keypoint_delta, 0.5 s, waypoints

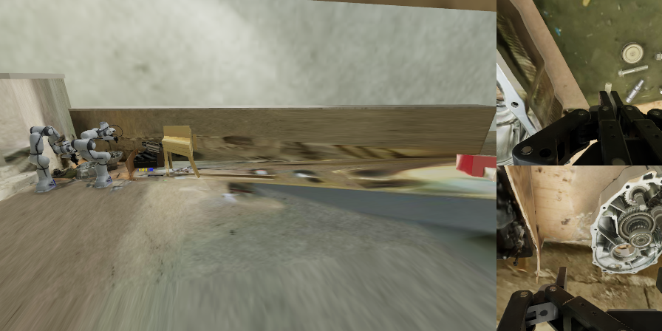R -1760 811 2895, -9 86 50, -98 1 -18, 88. L -2352 1126 2942, 8 99 14, -97 5 25, 5. Camera 1229, 0 36 93, 100 0 0

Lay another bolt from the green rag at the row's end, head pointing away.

L644429480489500489480502498
